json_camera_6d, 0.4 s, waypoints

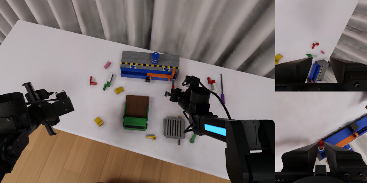R 157 -3 793, -29 -44 85, -85 -28 -44, 11. L -277 26 600, 7 -38 92, -24 -90 -35, 38. Camera 763, 0 -39 -92
{"right": {"position": [0.157, -0.003, 0.793], "rotation": [-0.433, 0.852, 0.295, -0.854, -0.282, -0.438], "gripper": 0.011}, "left": {"position": [-0.277, 0.026, 0.600], "rotation": [-0.968, 0.201, 0.153, -0.243, -0.905, -0.350], "gripper": 0.038}}

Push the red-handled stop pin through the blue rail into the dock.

{"right": {"position": [0.159, -0.014, 0.798], "rotation": [-0.429, 0.851, 0.302, -0.857, -0.278, -0.434], "gripper": 0.000}, "left": {"position": [-0.277, 0.026, 0.601], "rotation": [-0.968, 0.200, 0.153, -0.242, -0.905, -0.350], "gripper": 0.037}}
